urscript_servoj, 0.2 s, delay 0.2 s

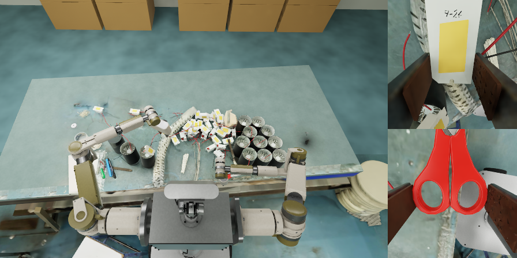R joints -34 65 -110 -128 -96 -14, 343 -199 61, 6 -16 -99, -98 -18 -3, 69. L joints 3 65 -85 -87 77 -30, 566 173 229, 11 -16 -98, -50 -86 8, 39. Camera -140 0 1424, 53 -1 -85, 0 -100 1
servoj([-0.5964, 1.1339, -1.9171, -2.2370, -1.6782, -0.2482]) # right
rq_move(46) # right
servoj([0.0444, 1.1360, -1.4788, -1.5117, 1.3492, -0.5264]) # left
rq_move(138) # left

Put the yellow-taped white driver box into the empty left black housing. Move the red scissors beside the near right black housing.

servoj([-0.5769, 0.9129, -2.0098, -2.2169, -1.6181, -0.3288]) # right
rq_move(66) # right
servoj([0.0188, 0.6869, -1.8099, -1.5518, 1.1814, -0.2240]) # left
rq_move(156) # left
